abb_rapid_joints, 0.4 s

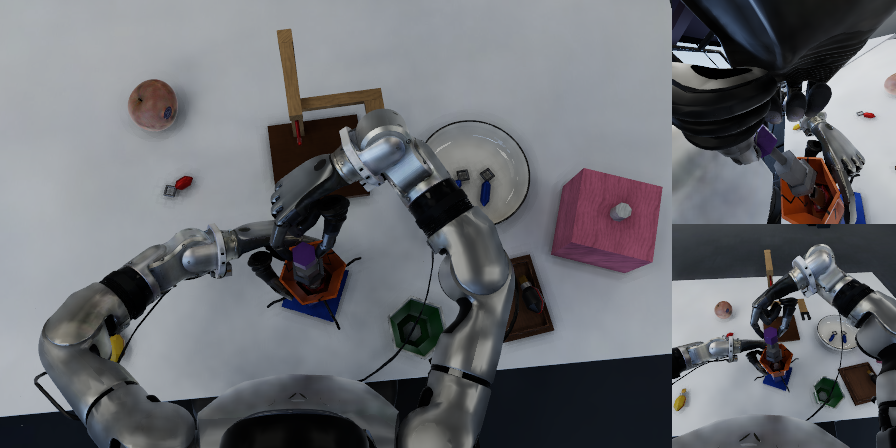R joints -80 -34 71 37 56 -46 82, 223 -2 246, -70 -3 -71, 6 -100 -1, 25, tips -12 -77 136, -11 -115 134, 0 -77 86, 15 -79 83, 27 -83 74. L joints -42 48 -77 11 -21 -29 -17, 225 5 88, -64 -58 -50, 67 -74 -1, 67, tips -6 58 136, -9 142 130, 6 81 79, 21 84 75, 35 84 71. Camera 69 -38 956, 26 0 -97, -1 -100 0
T_ROB_R: MoveAbsJ [-79.6,-33.5,71.4,37.5,56.4,-45.6,82.4], vmax, fine, tool0;
T_ROB_R: g_MoveTo 24.8;
T_ROB_R: Set_thumb [-12.0,-77.1,136.1];
T_ROB_R: Set_index [-11.4,-114.5,134.3];
T_ROB_R: Set_middle [0.3,-76.6,86.0];
T_ROB_R: Set_ring [15.1,-79.3,82.6];
T_ROB_R: Set_little [27.1,-83.1,73.8];
T_ROB_L: MoveAbsJ [-42.5,47.9,-76.5,11.1,-20.9,-29.2,-16.6], vmax, fine, tool0;
T_ROB_L: g_MoveTo 67.5;
T_ROB_L: Set_thumb [-6.4,58.3,136.0];
T_ROB_L: Set_index [-9.3,141.9,129.9];
T_ROB_L: Set_middle [6.2,80.6,79.4];
T_ROB_L: Set_ring [20.6,83.5,75.4];
T_ROB_L: Set_little [35.4,83.9,70.8];

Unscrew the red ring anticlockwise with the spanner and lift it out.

T_ROB_R: g_MoveTo 15.7;
T_ROB_R: Set_thumb [-12.0,-76.9,136.2];
T_ROB_L: MoveAbsJ [-42.9,47.1,-76.6,10.8,-20.8,-28.8,-16.8], vmax, fine, tool0;
T_ROB_L: g_MoveTo 43.1;
T_ROB_L: Set_thumb [-4.2,64.9,135.5];
T_ROB_L: Set_index [-6.2,132.1,132.1];
T_ROB_L: Set_middle [6.1,80.7,79.2];
T_ROB_L: Set_ring [20.6,83.5,75.5];
